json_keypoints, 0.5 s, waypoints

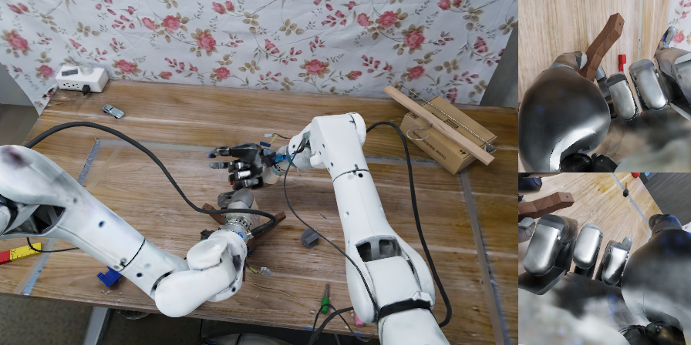R 612 109 157, 18 98 0, -9 2 100, 33, tips 30 -137 246, 30 -180 245, 29 -143 144, 51 -138 138, 63 -148 117. L 494 70 71, 35 61 -71, 88 -47 4, 11, tips -38 159 225, -39 180 226, -14 157 133, 6 159 130, 23 168 117. Camera 36 -36 891, 60 4 -80, 6 -100 0
{"right": {"points": [590.1, -9.1, 157.1, 614.4, 108.4, 130.7, 609.7, 109.4, 183.0], "thumb": [29.9, -137.2, 245.8], "index": [29.9, -179.5, 245.0], "middle": [28.6, -142.8, 144.4], "ring": [50.8, -138.5, 137.7], "little": [63.1, -148.3, 117.0]}, "left": {"points": [451.6, -2.6, 156.1, 508.0, 63.0, 71.5, 480.4, 77.6, 70.1], "thumb": [-38.2, 158.6, 225.5], "index": [-38.9, 179.8, 226.0], "middle": [-14.1, 157.2, 132.9], "ring": [5.7, 159.4, 129.9], "little": [23.5, 168.4, 117.1]}}

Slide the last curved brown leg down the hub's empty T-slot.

{"right": {"points": [590.1, -9.2, 157.2, 614.6, 108.2, 129.7, 609.7, 109.3, 184.0], "thumb": [30.0, -137.4, 245.7], "index": [30.0, -179.2, 244.9]}, "left": {"points": [450.1, -0.2, 147.8, 501.9, 68.4, 63.5, 484.2, 77.7, 62.5], "thumb": [-38.5, 158.0, 225.8], "index": [-38.8, 179.6, 225.9]}}
